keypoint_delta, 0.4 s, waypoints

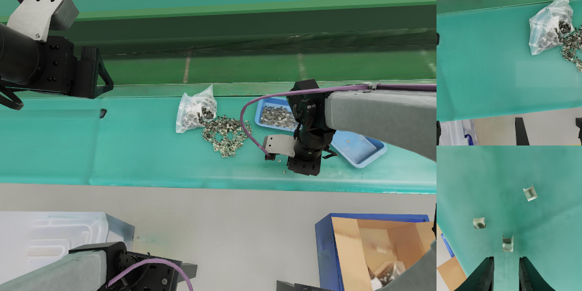R 166 538 221, 2 100 -2, 30 1 96, 16. L -243 242 256, 5 88 48, 99 2 -15, 90. Camera 559, -7 88 47, 100 8 0

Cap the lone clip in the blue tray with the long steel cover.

R493506502494500498497500506 L500500500
